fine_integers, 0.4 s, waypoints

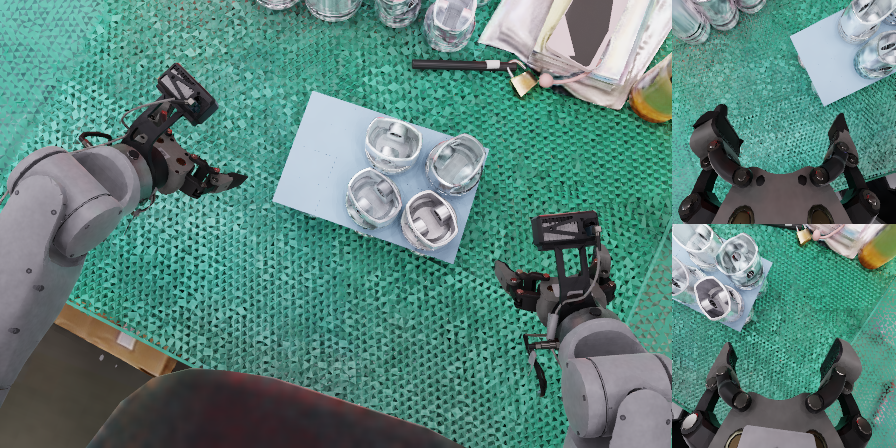R 416 -204 152, 60 29 -74, 43 -90 0, 120. L 414 255 152, 61 -28 -74, -42 -91 0, 120. Camera 203 3 1075, 18 6 -98, 34 -94 0
41623,-20439,15204,-27226,-6116,-10438,11951,41411,25473,15189,27305,-5976,10594,11993

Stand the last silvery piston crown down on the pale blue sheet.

done
